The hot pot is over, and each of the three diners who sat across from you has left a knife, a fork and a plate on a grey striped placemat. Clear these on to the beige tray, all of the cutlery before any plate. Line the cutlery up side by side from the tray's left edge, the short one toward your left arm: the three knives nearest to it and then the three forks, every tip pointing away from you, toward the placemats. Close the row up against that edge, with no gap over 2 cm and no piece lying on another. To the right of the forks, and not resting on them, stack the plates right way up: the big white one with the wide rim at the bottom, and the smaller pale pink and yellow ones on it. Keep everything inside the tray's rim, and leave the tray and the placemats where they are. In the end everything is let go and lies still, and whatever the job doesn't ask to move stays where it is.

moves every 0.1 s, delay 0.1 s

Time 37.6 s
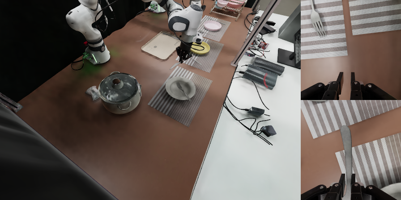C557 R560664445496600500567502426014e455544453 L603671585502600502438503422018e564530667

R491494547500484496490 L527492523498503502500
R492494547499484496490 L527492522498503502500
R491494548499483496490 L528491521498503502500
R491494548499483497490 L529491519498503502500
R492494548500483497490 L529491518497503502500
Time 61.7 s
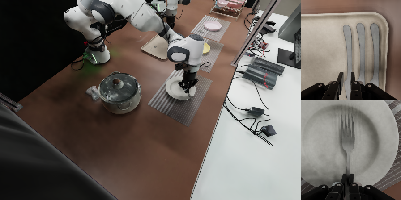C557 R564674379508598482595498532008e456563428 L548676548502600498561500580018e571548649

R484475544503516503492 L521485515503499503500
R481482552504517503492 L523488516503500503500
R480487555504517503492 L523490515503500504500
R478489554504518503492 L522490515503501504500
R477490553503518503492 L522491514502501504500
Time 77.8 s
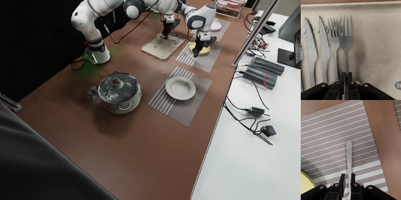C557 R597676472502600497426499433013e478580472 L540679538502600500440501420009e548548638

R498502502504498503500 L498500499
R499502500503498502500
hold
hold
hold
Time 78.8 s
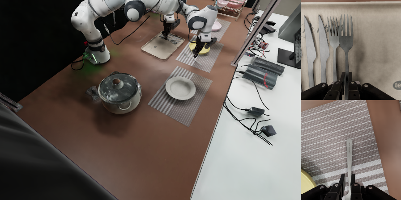C557 R597677473499600500427500431014e479584472 L539679538500600500441501419009e548548637

R498505502500501500514 L500502500
R497511502500500500514 L500505500
R497515502500500500512 L500508501
R497517502 L500510501
R499517502 L501510501
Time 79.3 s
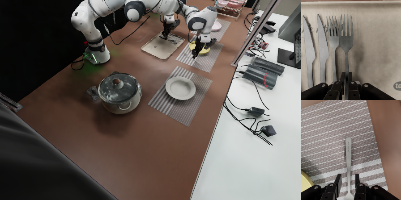C557 R596679473498600500428499431028e479584472 L539680538500600500441500419009e548549637

R500515502 L501510501
R502513502 L501510501
R503513502 L501509501
R504510502 L501506501
R504510502 L501506501
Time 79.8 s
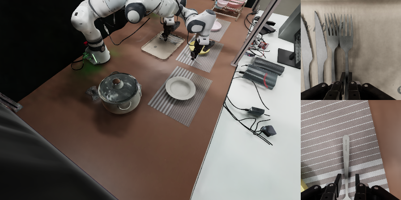C557 R595683473497600501428498431028e480586472 L539684538499600500441500419009e548550636

R504511501 L501507501
R505509501 L501506500
R505507501 L501504500
R505505501499500497500 L501502500
R505503501499500497500
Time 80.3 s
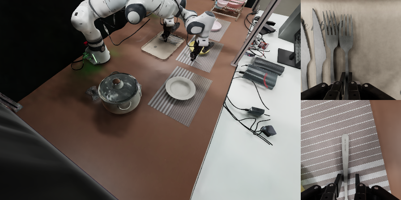C557 R594685473496600501428498431028e480587472 L539686538499600500441500419009e548551635

R505503501499500497500
R505503501
R503504501
R501503501 L502500500
L502500500
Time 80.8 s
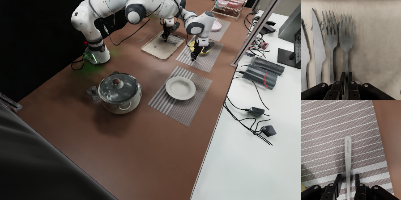C557 R596686474499600501428500431028e480587472 L539686538500600500441500419009e548551635

hold
R499499498
R499499498
R499499498
R499499498
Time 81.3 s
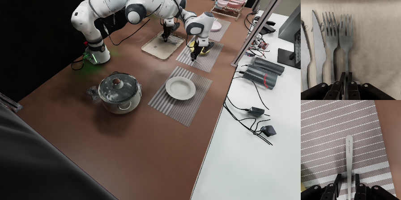C557 R596686474499600501428500431028e480587472 L539686538500600500440500420009e548551635

R499499498
R499499498
R499499498
R499499498500501500472 L500500500500500500514
R499499498500501500472 L500500500500500500506
R499499499500501500474 L500499500500500500506
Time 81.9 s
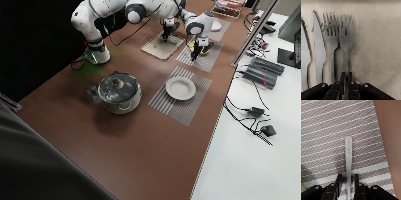C557 R596686474499600500428499431021e480587472 L539686538500600500441500420010e548551635

R499500501500500500484
R499500502501500500492 L500496500
R500500501500500500492 L500494500
R500498501500500500492 L500489501
R500496501 L499484502
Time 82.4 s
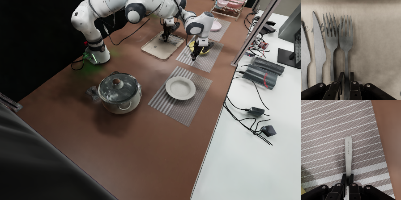C557 R596686473499600500427499431008e480586472 L539685538500600500441500419015e548551635

R500489501 L499475503502501500500
R500482501 L499467505503502499500
R500473501 L503457509504503499500
R499467501 L507451512504504499500
R497468502501495501492 L515451518505505499500
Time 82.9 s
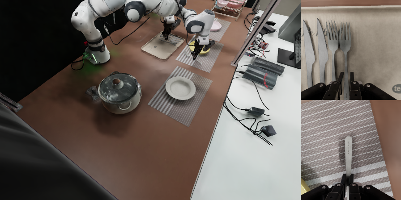C557 R597682473501600500427500431008e479584472 L540678536502600500440501420015e548548637

R493472503501491502492 L522454523505505500500
R489477506501483503492 L529462528505505501500
R486480508501476503492 L533469532505505502500
R483483511501472503492 L534477537505505502500
R481484512501470503492 L534482539505505502500
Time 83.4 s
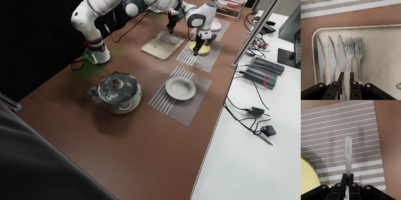C557 R595673475501600499440500420008e477576472 L554663540507600502438506422015e549541644

R481485512501470503492 L533486541505505502500
R481486513501469502492 L533488541505505502500
R482488514502469501492 L534490541505505502500
R482489514502469500492 L535492540505506502500
R482490514502469500492 L536493540505506502500
